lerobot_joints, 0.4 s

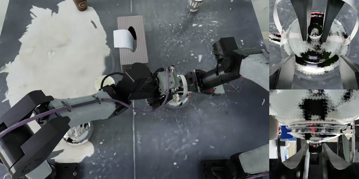R joints 6 100 59 -49 -39 93, 277 -143 94, -6 63 -77, -100 -7 2, 17. L joints -49 110 55 27 26 13, 267 -105 76, 18 -89 -41, -98 -20 0, 60. Camera 45 19 728, 34 -1 -94, -2 -100 0
{"right_j1.pos": 6.2, "right_j2.pos": 99.6, "right_j3.pos": 58.9, "right_j4.pos": -48.6, "right_j5.pos": -39.4, "right_j6.pos": 92.6, "right_grip.pos": 20, "left_j1.pos": -49.3, "left_j2.pos": 110.1, "left_j3.pos": 55.3, "left_j4.pos": 27.4, "left_j5.pos": 26.4, "left_j6.pos": 12.5, "left_grip.pos": 69}

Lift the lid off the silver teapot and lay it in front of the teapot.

{"right_j1.pos": 5.8, "right_j2.pos": 98.2, "right_j3.pos": 60.0, "right_j4.pos": -50.9, "right_j5.pos": -39.4, "right_j6.pos": 92.8, "right_grip.pos": 0, "left_j1.pos": -49.3, "left_j2.pos": 110.1, "left_j3.pos": 55.0, "left_j4.pos": 27.2, "left_j5.pos": 26.1, "left_j6.pos": 12.5, "left_grip.pos": 69}
